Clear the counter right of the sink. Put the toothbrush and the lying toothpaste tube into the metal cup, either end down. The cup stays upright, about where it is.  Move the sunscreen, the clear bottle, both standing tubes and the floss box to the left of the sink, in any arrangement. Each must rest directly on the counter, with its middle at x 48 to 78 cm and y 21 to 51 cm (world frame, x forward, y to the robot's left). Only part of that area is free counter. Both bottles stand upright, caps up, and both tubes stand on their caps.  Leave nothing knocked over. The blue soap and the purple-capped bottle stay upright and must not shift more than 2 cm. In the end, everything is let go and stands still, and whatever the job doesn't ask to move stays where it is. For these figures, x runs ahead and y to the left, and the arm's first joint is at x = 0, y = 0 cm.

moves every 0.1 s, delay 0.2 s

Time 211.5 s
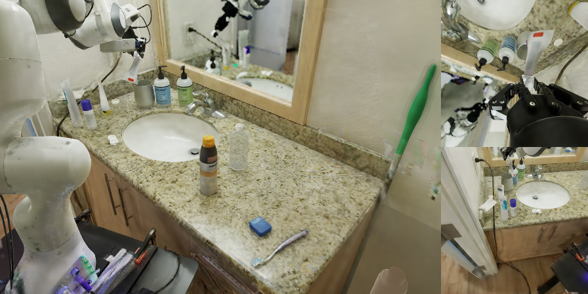C534 R414608571516581557402509516030e401533421

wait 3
R503497508505500499490
R505495515511500497490
R506496522517501496490
R506499524520501495490
R504502524521501495490
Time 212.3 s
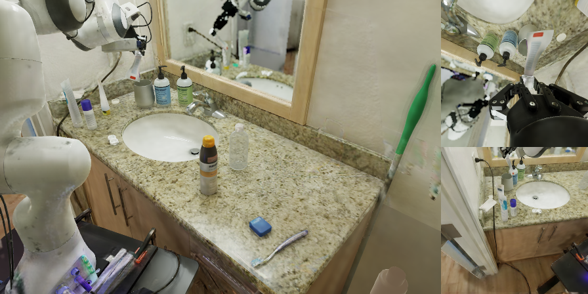C534 R416605576518574565402510516030e400534422

R503502523520501495490
R502504519518501496490
R502506517516500497490
R501508511511500498490
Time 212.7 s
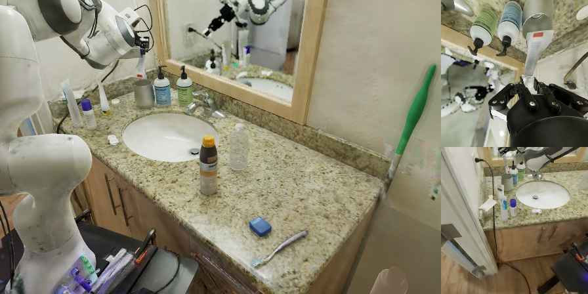C534 R418605582523559577403513518030e395539426

R502510506507501499490
R502513502504501500490
R503514500503502501490
R503523497502502502490
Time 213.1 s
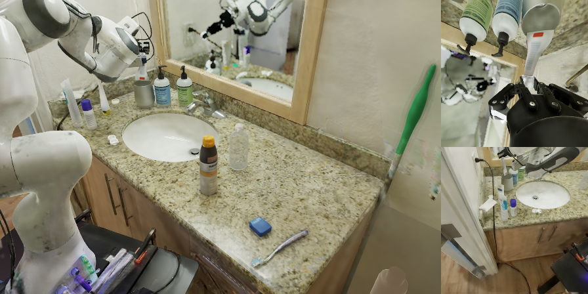C534 R417609585523550583403515518030e387545431

R504531495502502502490
R505526494502503503490
R505527493502503503490
R506524493501503503490
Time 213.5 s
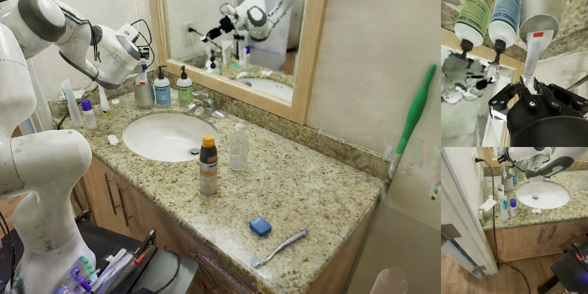C534 R416617585523549584403516518030e384550433

R506522492501503503490
R507514493501503503490
R508512493502503503490
R508510493502504503490
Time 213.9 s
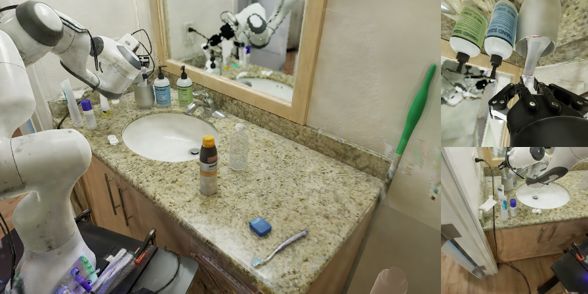C534 R415624585523549584403516517030e381554435

R508509492502504503490
R508509492501504503490
R508507493501503503490
R509506493501503503490
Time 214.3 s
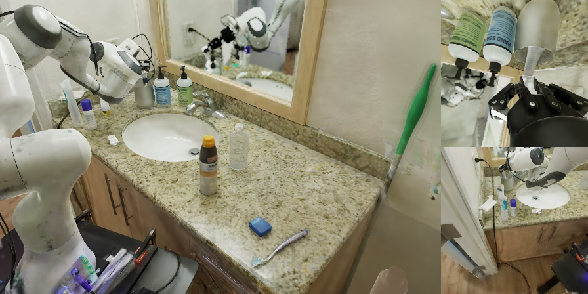C534 R415628584523549584403515517030e379557436

R509506493501504503490
R509507493501504503490
R509505494502504503490
R508502494502503503490
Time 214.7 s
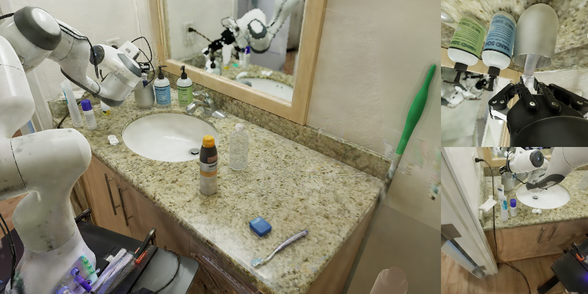C534 R415630583523549584403516517030e378558437

R509500494502503503490
R510499494501504503490
R510498494501504503490
R509498495501504503490
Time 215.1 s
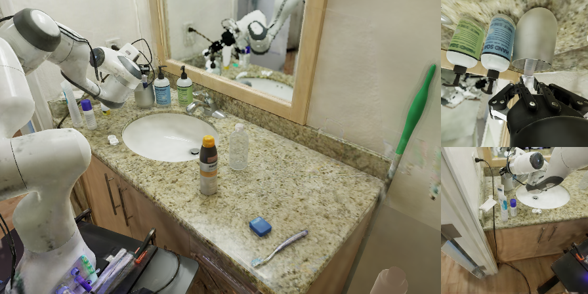C534 R415631583522549584403516517030e378559437

R509498495501504503490
R509498495501504503490
R509498495501504503490
R509498495501504503490
R508499495501503502490
R505499495
R502499496
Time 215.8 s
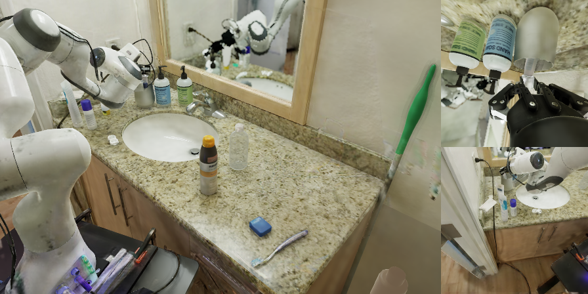C534 R416631583524548584403514520030e377559437

R501499497
R500499498
R500499498
hold
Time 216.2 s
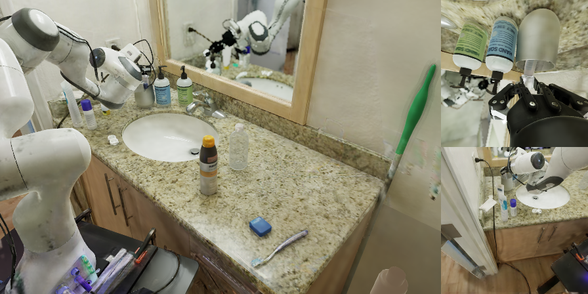C534 R417631582524548584403513520030e377559437

hold
hold
R501499498
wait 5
R500499500500500500526
R500499500499500500526
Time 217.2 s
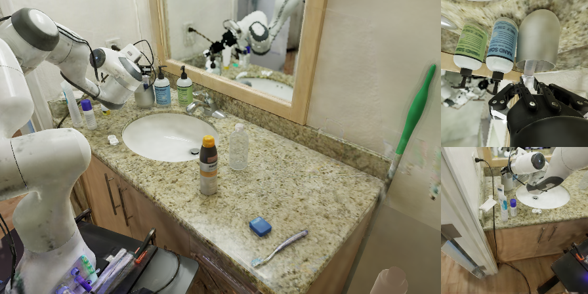C534 R417631582524548584403513520030e377559437

R500499500499500500526
R500499500499500500517
R500499500499500500508
hold
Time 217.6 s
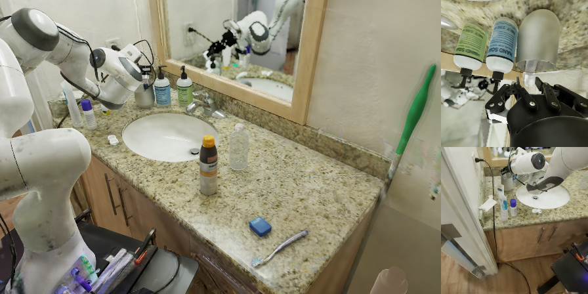C534 R417631582524548584403513521056e377559437

hold
hold
hold
R500502499
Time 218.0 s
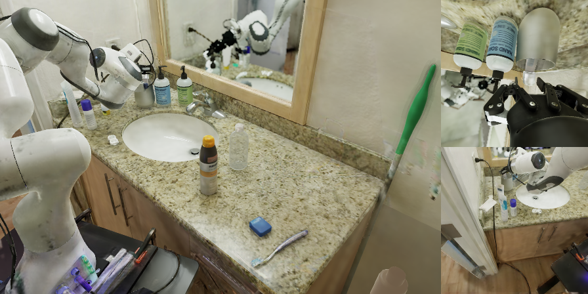C534 R417630582524548584403513521056e377559437

R500502499
R500502499
R499495493
R497489486
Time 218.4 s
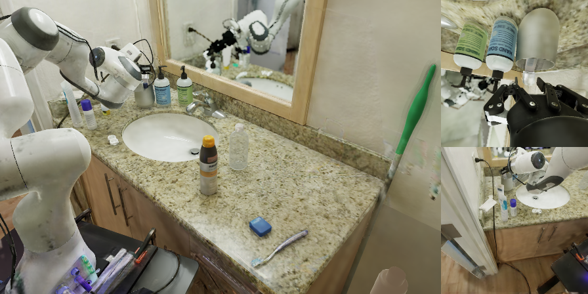C534 R417630582524548584403513521056e377557436

R496482476
R495477468
R502478459497502501500
R509481453495503502500
R512486456494504502500
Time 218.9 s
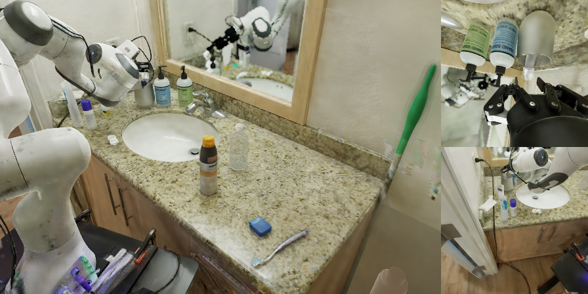C534 R416626578525549584403513521056e376553433

R519490455492505502500
R522492454491505503500
R525493452491505503500
R519493462493504503500
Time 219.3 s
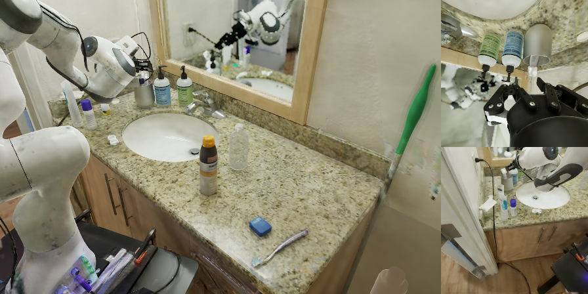C534 R421622565527554579404512525056e377542424

R521494461493504503500
R522495460492505503500
R526495457491506503500
R521494465493505503500
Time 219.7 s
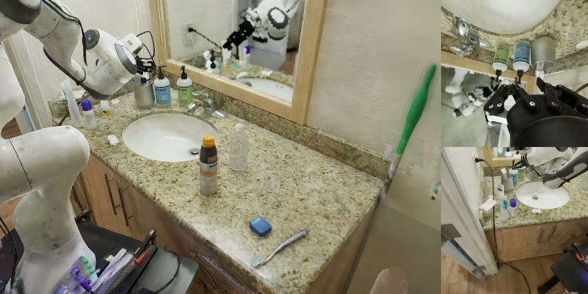C534 R426621556529560575405511528056e381534418

R522493463493505503506
R524494461492505504506
R528494457491506504500
R522494465494505504500
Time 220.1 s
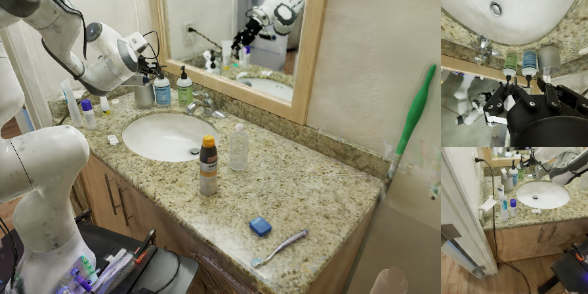C534 R434620545531567567406511533062e387527410

R522492464494505504500
R522493462493505505500
R525493458492506505500
R521493466494505504500
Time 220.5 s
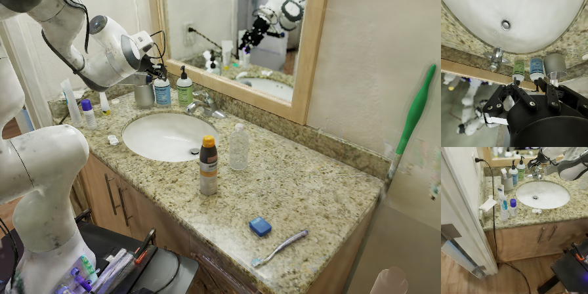C534 R441620534532574559408510538062e393522402

R520492464495506505509
R521493462494507506509
R523493458494508507506
R518493467496507507500
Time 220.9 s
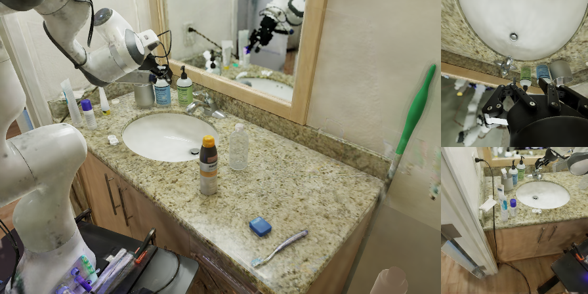C534 R447619523533579551409511541071e402518393

R518491466497508509505
R518491463496508509505
R521490460496509509500
R518489469498508507500
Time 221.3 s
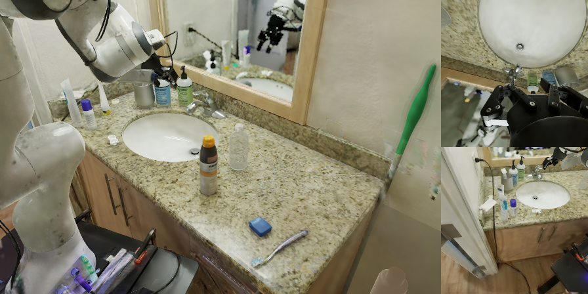C534 R451618514532584544411511544074e415516383

R518489467498509507500
R519491463496509506500
R521492458495509506500
R519493467497507505500
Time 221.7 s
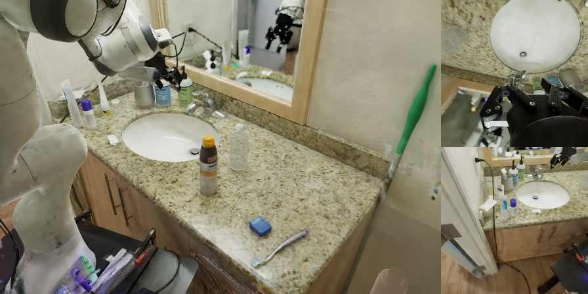C534 R456616501528589536414507550076e428518369

R520494465497507505507
R520495461496508506507
R522495457494509506505
R518496466496508506500
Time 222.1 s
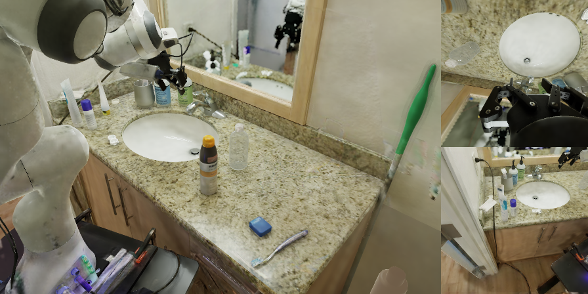C534 R460614492526592530416506554081e434521360

R517496465496508507500
R517497462495508508500
R519497457494509508500
R516498466496508507500
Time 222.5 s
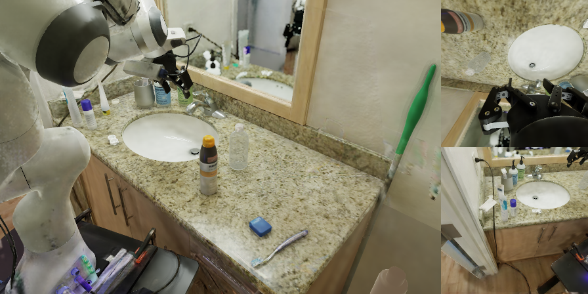C534 R465613481524594524419505559083e437524350

R516498466496508507500
R516499463496509507500
R519498459495509508500
R516499467496508507500
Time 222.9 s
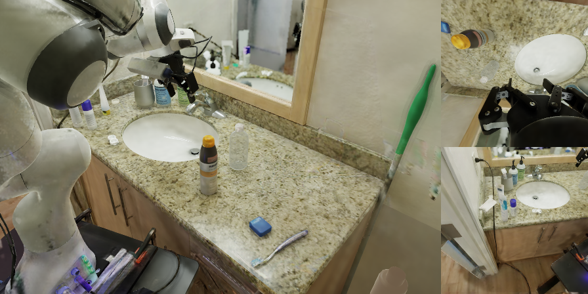C534 R471611468519597517423504563083e438527341

R516498466496508507500
R517498464496509507500
R520497459495509507500
R517497468497508506500
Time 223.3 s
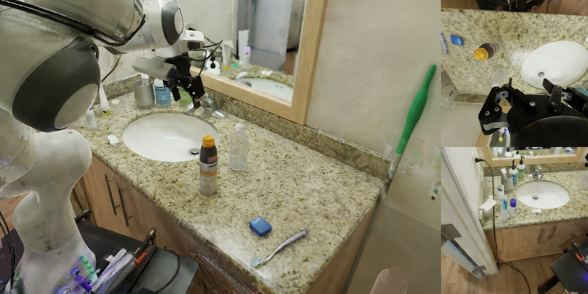C534 R475610459515598512425503566083e437530335

R518496467497508506500
R519496465496509507500
R521496462496509507500
R523496462496509507500
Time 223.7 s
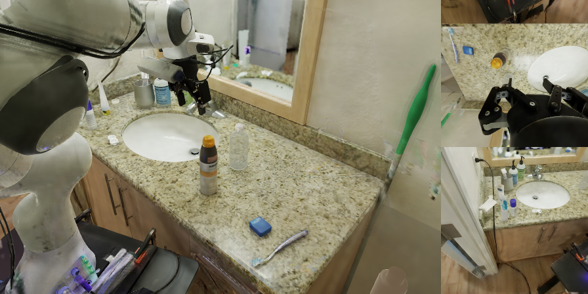C534 R479609446510599507429502570083e435533328

R522496465497509507500
R520497470497508506500
R516498480498507505500
R514501485498507504500
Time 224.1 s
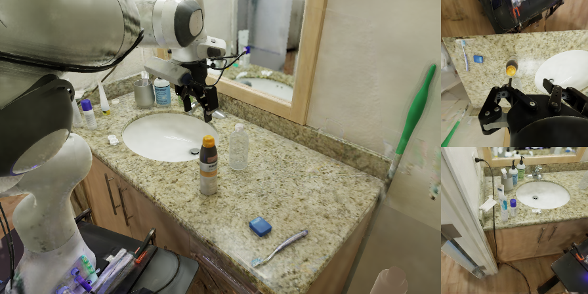C534 R484608434505600504432501573083e433535323

R513503488498506504500
R513505488498506504500
R513504489498506504500
R513504490498506504500
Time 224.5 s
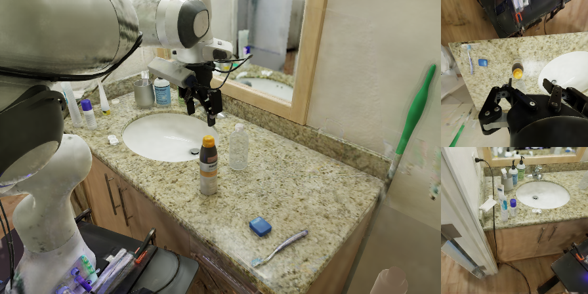C534 R486608430503600502433500575083e431536321

R511505494499506504500
R510508496499505503500
R509510498499505503500
R508510499499505502500
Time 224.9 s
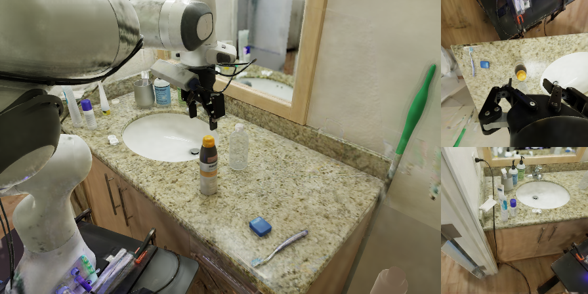C534 R487609428502600502434500575083e431536320

R508508500499505502500
R507507501499505501500
R507506502499505501500
R507506502499505501500
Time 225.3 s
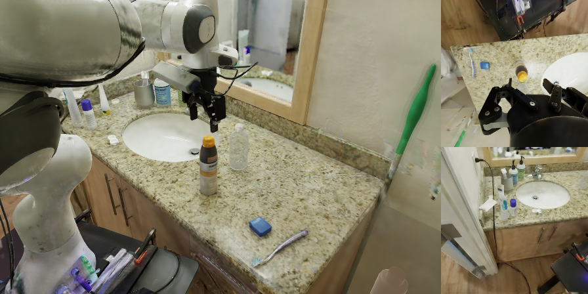C534 R487610427501600501435499576083e431536320

R507506502499505501500
R507506502499505501500
R507506502499505501500
R507505502499504501500
R506503504500504501500
R505500504500503500500
R505498504
R504498504
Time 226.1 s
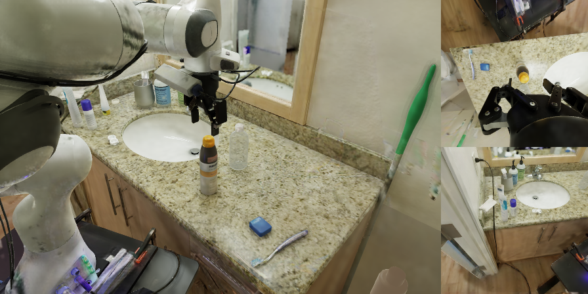C534 R488612426499600501436499577083e431535321

R504497504
R504497504
R504497504
R504497504
R504498504
R503498503
R502499502
R502499502
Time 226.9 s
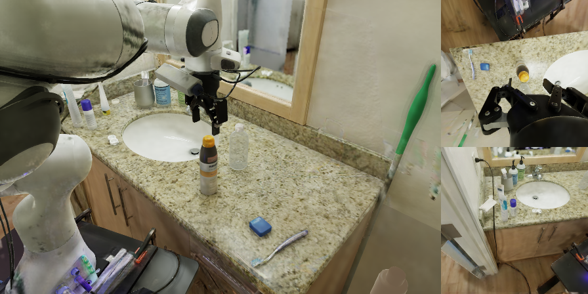C534 R489612427500600501437499578083e431535322

R501500502
R501500502
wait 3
R501510500
R501520499
R500532499
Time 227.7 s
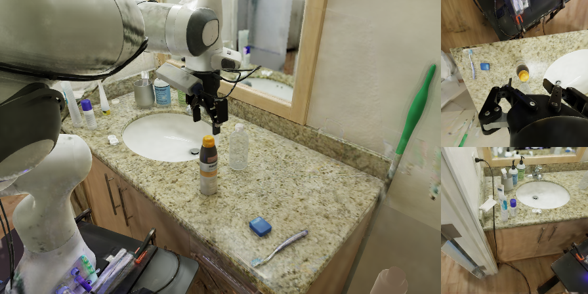C534 R489612427500600501437499578083e431534322

R499541498
R498542497
R499540497499498498500
R500534497499498497500
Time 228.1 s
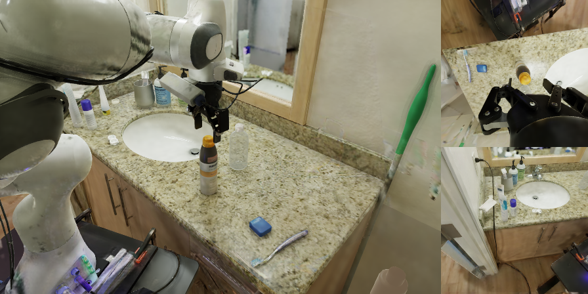C534 R489619428497600502439497579083e432534324

R500529498499498497500
R500522498499498497500
R500518498499498497500
R500512499499498496460
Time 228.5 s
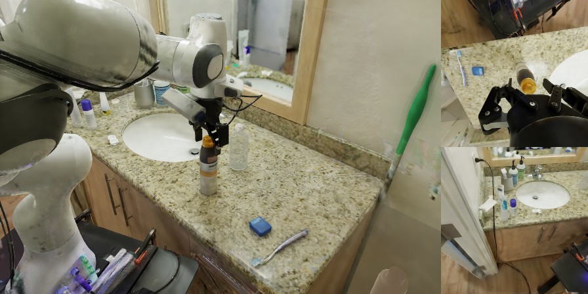C534 R489629427497600502439497579083e433533325

R500508499499498496460
R499506499499499497460
R499505498499499497460
R499505498500498497460
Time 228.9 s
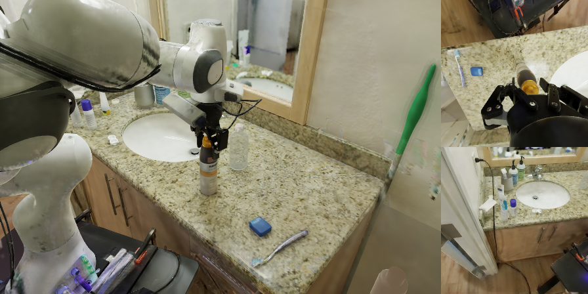C534 R489631427497600501439497579059e434533326

R499504498500498497460
R499505498500498497460
R499505498500498497460
R499505498500498497460
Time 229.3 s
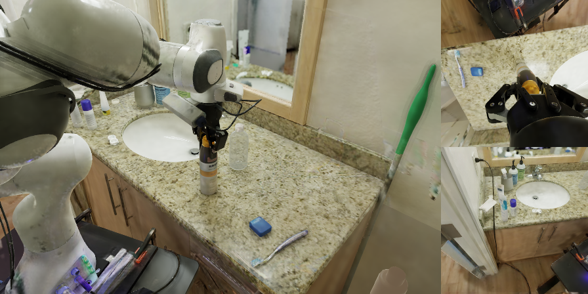C534 R489631427497600501439498579047e434533327

R499505498500498497490
R499505498500498497490
R498505497
R497505496
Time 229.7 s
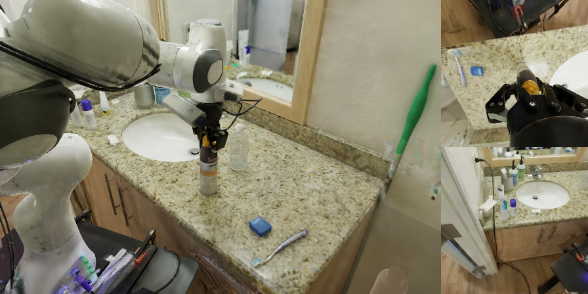C534 R490631428499600501438498579047e434533327

R497498496
R497491496
R497482495
R497472495
R497468495
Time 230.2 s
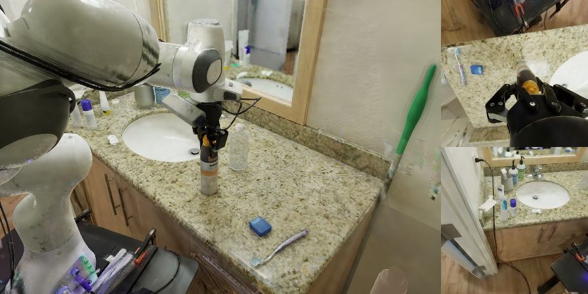C534 R490631428499600501438499578046e434533327

R497466496
R497473496
R496480497
R495486496501501503490
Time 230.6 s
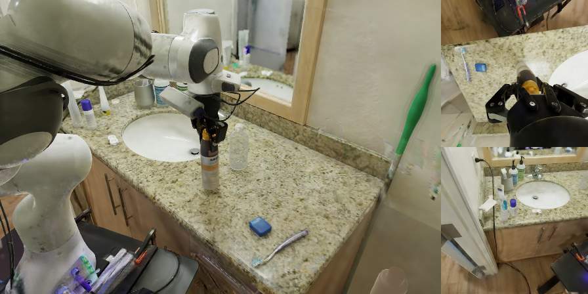C534 R490625428502600500437501578046e432532326

R495488497500501503490
R495489497500501503490
R495489497500500503490
R495489497500500503490
R495489497500500503490
R495488498501500503490
R495488498501500503490
R496489498
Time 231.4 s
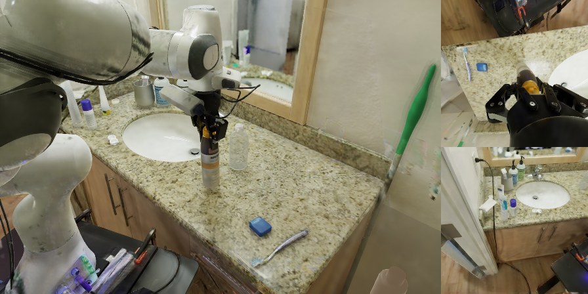C534 R490624427502600500437501578046e432533325

R497491497
R497492497
R497493497
R497493498
